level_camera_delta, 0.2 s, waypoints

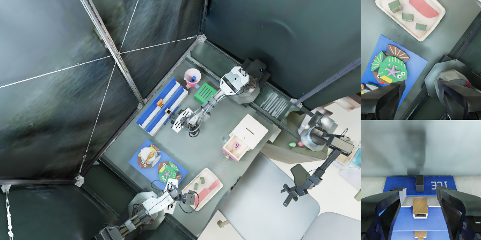R -42 1454 347, -39 87 30, -62 -1 -78, 45. L -59 1279 -81, 0 100 0, -13 0 -99, 52. Camera 1511, -1 97 22, 100 1 0

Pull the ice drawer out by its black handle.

R499523509502501498501 L500500500500500500501
